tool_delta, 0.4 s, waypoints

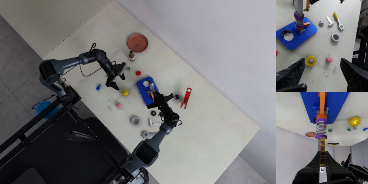R 99 1175 316, -35 52 78, -91 1 -42, 9. L -107 1146 373, 45 76 -46, -38 -31 -87, 78. Camera 1337, 0 96 27, 100 0 0

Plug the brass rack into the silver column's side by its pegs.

R498498502501499503491 L500500500500500500501
